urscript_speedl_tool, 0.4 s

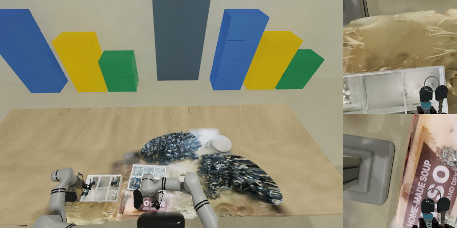R -73 1133 281, 11 99 -4, -23 7 97, 13. L -540 1129 370, 1 99 13, -100 0 9, 12. Camera 1208, 1 73 68, 100 -1 0

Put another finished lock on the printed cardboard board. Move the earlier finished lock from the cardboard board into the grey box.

speedl(in_tool([0.006, -0.003, 0.017, 0.02, -0.01, 0.22]), a=5) # right
rq_move(255) # right
speedl(in_tool([0.003, 0.013, 0.026, -0.02, -0.02, -0.19]), a=5) # left
rq_move(255) # left
